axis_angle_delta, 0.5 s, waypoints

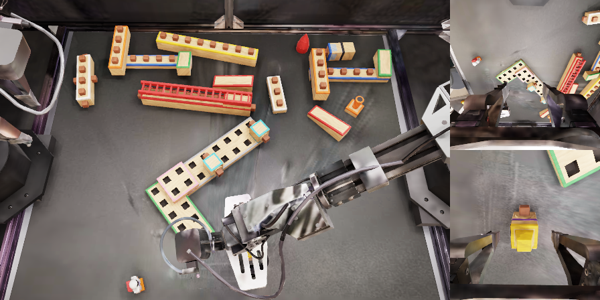R -148 -38 44, 0 -1 -100, 98 18 0, 63. L -10 284 286, 0 -31 -95, 100 2 0, 51. Camera -254 2 729, 41 0 -91, 1 -100 0

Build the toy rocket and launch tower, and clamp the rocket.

right position: 0.0 0.0 0.0; gripper: 0.0
left position: 0.0 0.0 0.0; rotation: 0.20 0.90 -0.38 0.1; gripper: 5.1
